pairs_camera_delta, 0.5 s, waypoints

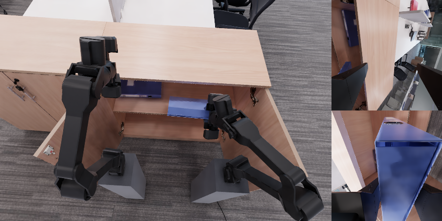R 175 10 837, -26 -22 94, -8 98 20, 33. L -170 -162 647, 7 -46 88, 3 -88 -47, 78. Camera 1152, 2 -48 -88

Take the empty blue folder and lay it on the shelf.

R: position x=+24 y=-27 z=+193 rotation rx=+12.9 ry=-0.8 rz=+0.4 grip=-33 | L: position x=+2 y=+2 z=+4 rotation rx=-0.7 ry=+0.0 rz=+0.4 grip=+1
